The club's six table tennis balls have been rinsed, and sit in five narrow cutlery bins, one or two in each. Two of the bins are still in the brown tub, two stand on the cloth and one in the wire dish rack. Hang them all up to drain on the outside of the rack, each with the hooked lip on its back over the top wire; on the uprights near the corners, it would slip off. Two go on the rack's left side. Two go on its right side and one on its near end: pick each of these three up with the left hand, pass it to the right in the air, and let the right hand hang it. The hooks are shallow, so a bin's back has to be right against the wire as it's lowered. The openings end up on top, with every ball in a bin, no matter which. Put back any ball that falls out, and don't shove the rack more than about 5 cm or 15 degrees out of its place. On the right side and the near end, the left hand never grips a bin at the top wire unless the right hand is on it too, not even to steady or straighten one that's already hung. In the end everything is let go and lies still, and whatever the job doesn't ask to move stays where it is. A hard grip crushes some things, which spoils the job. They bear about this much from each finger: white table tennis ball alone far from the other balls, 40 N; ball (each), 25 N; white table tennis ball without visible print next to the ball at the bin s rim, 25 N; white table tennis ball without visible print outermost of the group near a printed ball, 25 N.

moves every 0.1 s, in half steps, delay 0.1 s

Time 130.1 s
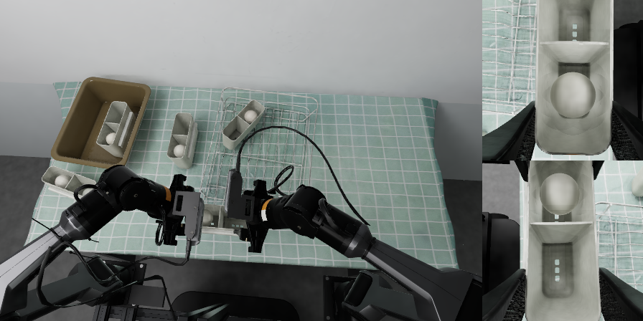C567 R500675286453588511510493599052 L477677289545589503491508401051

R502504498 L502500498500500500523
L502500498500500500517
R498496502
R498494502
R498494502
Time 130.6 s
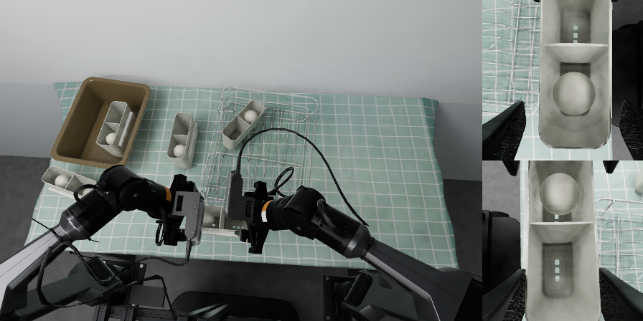C567 R500676286454588510510494599052 L477676288546589503491508401073

R498494502
R506494500 L494490500
R514494499 L488482501
R538492496500498500490 L478464499500498500500
R560492491 L468450498502498498500
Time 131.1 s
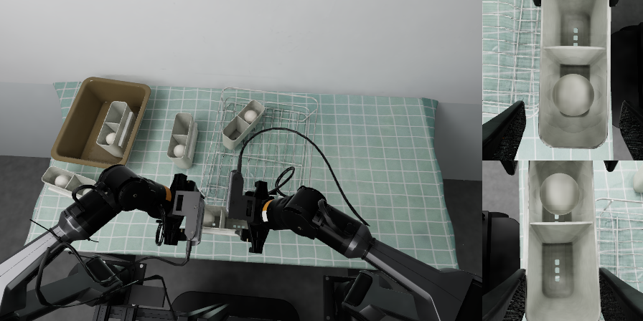C567 R501676287454588511511493599052 L477674289546588504491509401073

R568476492500500502490 L472458508502490498500
R564462495500504504490 L481474517502482500500
R558446503500512506490 L488494533498472502500
R555438509500518506490 L489504547496462502500
R549434519502524508490 L491512559496456504500
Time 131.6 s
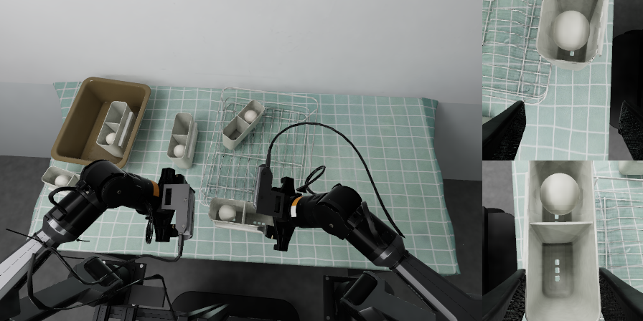C567 R514670288454588514516493598052 L474668291546588508501509400073

R545438524503528510490 L492520567494454504500
R544448530503532510490 L490526573494452504500
R544454534501534512490 L488528575494450504500
R542460538501536512490 L484530575494448502500
R542462540501538512490 L480530573494448502500
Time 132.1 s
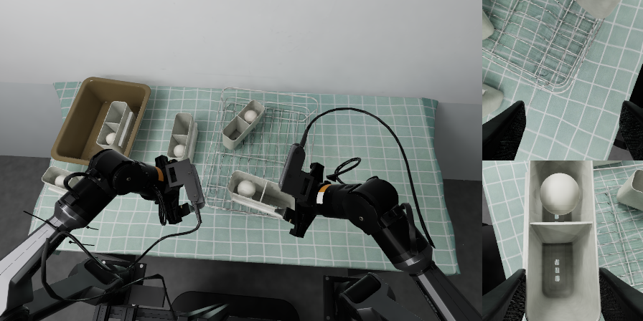C567 R524660295455585526537492593052 L472672302540590518532505405073

R542464542501540512490 L476530571494448502500
R544466544501540512490 L474530572494448502500
R547468546501540512490 L472530572494448500500
R545472550501540510490 L470528570496448500500
R545476552499540510490 L468528570498450500500
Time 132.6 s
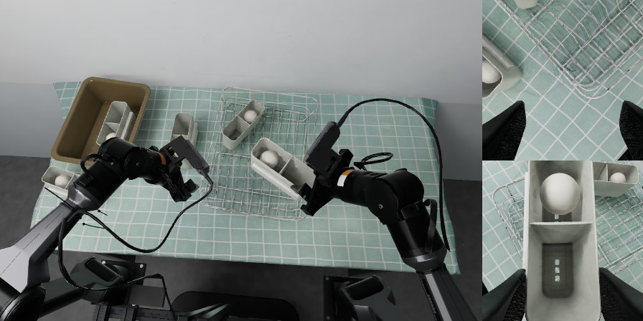C567 R535655305459583539562494578052 L468678314531592525562501422073

R547480556499540510490 L466528570498450500500
R551484557499542510490 L464528568498450498500
R551486559501542510490 L462526566498450498500
R552488563501542510490 L463524562500454498500
R554490565503542510490 L465524560500456498500
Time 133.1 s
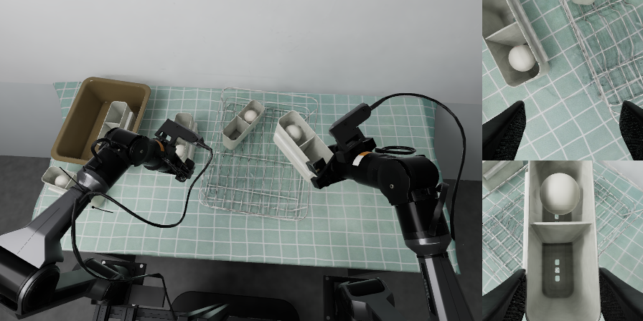C567 R544652315467581548582500557052 L462684326522592532585498447073

R554496563503542510490 L469524554502460498500
R556500563503540510490 L471522552502464498500
R554506563500540508490 L474520545502470498500
R554510563500540508490 L476518539502474498500
R553520561500540508490 L478516535502476498500
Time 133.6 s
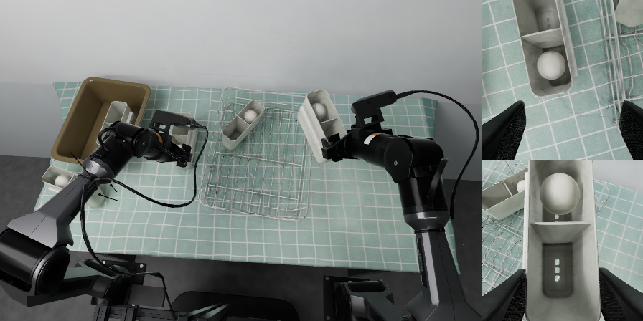C567 R555654327477581554595506531052 L457688334515592536595496470073

R553528559502538508490 L480514533504476500500
R551540557502536508490 L482512529504480500500
R549554553498534506490 L483510527504484500500
R534544536498524504490 L487508519502490500500
R530552528496520502490 L489508517502490500500
